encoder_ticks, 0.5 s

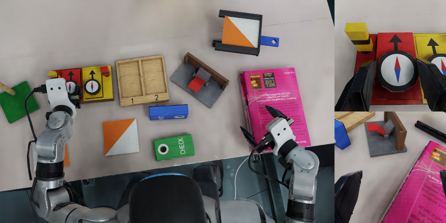R joints 24 -42 -35 -24 33 23 49, 229 -252 90, 79 46 -40, 53 -85 7, 83. L joints -26 48 1 -3 -58 52 17, 382 252 59, 83 0 -56, 1 -100 0, 46. Camera 81 0 921, 22 -2 -97, -10 -100 0
2316,1573,1647,1780,2418,2305,2604,83,1753,2592,2058,2016,1392,2636,2243,46

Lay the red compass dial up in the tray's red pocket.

2316,1573,1647,1780,2418,2305,2604,83,1779,2573,2037,2035,1434,2573,2220,32
